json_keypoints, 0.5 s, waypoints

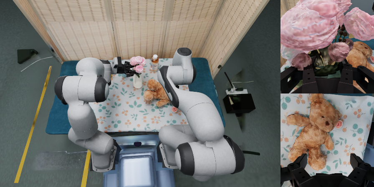R 332 -247 307, 2 0 -100, -100 -2 -2, 85. L 529 -10 238, 12 -95 -30, -99 -12 0, 41. Camera -199 -22 1200, 48 -1 -88, -4 -100 -1
{"right": {"points": [329.7, -247.3, 426.8, 384.2, -246.4, 307.7, 279.2, -248.0, 305.9]}, "left": {"points": [515.1, 103.8, 273.9, 498.9, -13.5, 237.7, 559.6, -5.9, 237.9]}}

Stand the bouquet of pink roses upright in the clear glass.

{"left": {"points": [518.6, 105.2, 248.3, 521.2, -10.4, 214.4, 543.3, -7.8, 214.5]}}
